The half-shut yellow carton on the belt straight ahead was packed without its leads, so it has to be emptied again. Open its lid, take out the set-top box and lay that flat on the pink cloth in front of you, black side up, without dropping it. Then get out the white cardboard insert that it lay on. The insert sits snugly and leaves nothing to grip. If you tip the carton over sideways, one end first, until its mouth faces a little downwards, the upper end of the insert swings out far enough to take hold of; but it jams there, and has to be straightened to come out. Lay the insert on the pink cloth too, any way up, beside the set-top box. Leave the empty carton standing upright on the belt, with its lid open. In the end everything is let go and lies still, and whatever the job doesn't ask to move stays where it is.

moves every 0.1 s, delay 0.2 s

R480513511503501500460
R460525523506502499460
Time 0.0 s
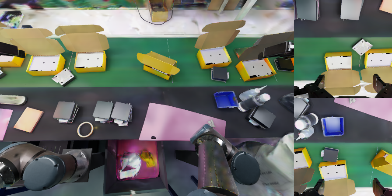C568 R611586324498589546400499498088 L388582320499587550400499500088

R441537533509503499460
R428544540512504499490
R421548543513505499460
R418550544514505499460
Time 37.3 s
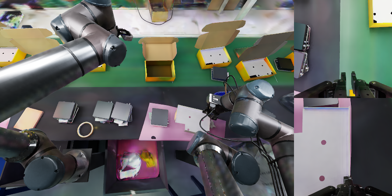C568 R585670295485599503524501597002 L463632352500600501498499600013

R500509499
R500505499
R500503499
R500502500
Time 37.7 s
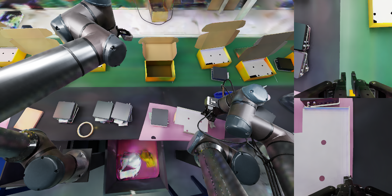C568 R585675294485599503524501597002 L463632352500600501498499600013

R500501500500500500527
R499500500500500500527
R499498500500500500527
R499496500500500500526
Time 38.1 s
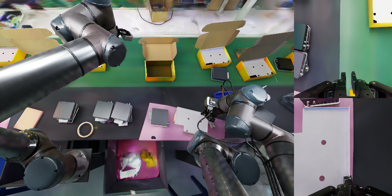C568 R585675294485599503524501597002 L463632352500600501498499600013

R500482500500500500513
R500468500
R505453504
R509442508
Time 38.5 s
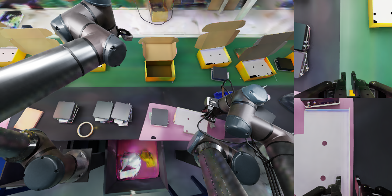C568 R585674294484599503524501597029 L463632352500600501498499600013

R516433514
R522428520
R527424523
R530422526
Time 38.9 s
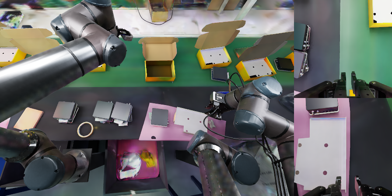C568 R587662296484599503524501597029 L463632352500600501498499600013

R524441520
R517459514
R510476507
R505488503
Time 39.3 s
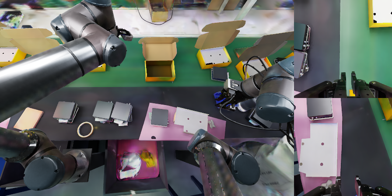C568 R593645302484599503524501597029 L463632352500600501498499600013

R502494501
R501497500
R501498500
hold
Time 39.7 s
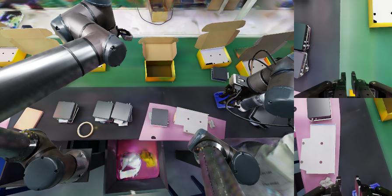C568 R595640303484599503524501597029 L463632352500600501498499600013

hold
hold
hold
hold
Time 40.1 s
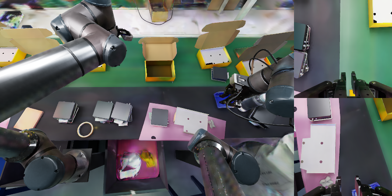C568 R595640303484599503524501597029 L463632352500600501498499600013

hold
hold
hold
hold
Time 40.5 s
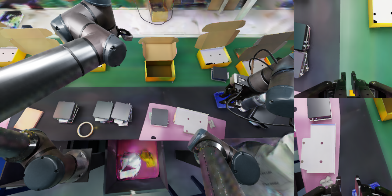C568 R595640303485599503524501597029 L463632352500600501498499600013

hold
hold
hold
hold
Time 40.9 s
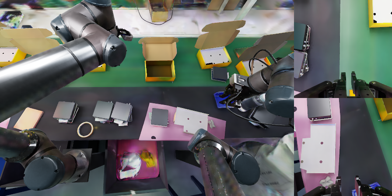C568 R595640303485599503524501597029 L463632352500600501498499600013

hold
hold
